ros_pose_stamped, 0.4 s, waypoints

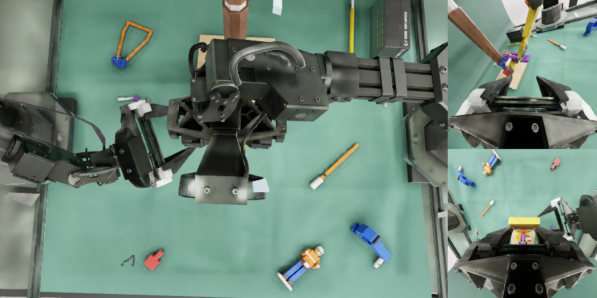R -46 18 259, -14 -1 -99, 3 100 -1, 54. L -5 97 147, 42 -83 -37, -89 -29 -36, 62. Camera -154 8 795, 17 3 -98, 1 -100 -3
right_pose: {position: {x: -0.0461, y: 0.0181, z: 0.2590}, orientation: {x: -0.016, y: -0.998, z: 0.006, w: 0.068}}
right_gripper: {position: 0.0538}
left_pose: {position: {x: -0.0052, y: 0.0968, z: 0.1474}, orientation: {x: 0.606, y: -0.563, z: 0.528, w: 0.193}}
left_gripper: {position: 0.0618}

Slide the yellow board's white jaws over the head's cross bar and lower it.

right_pose: {position: {x: -0.0469, y: 0.0172, z: 0.2581}, orientation: {x: -0.017, y: -0.998, z: 0.007, w: 0.067}}
right_gripper: {position: 0.0406}
left_pose: {position: {x: -0.0053, y: 0.0969, z: 0.1473}, orientation: {x: 0.607, y: -0.563, z: 0.527, w: 0.194}}
left_gripper: {position: 0.0619}
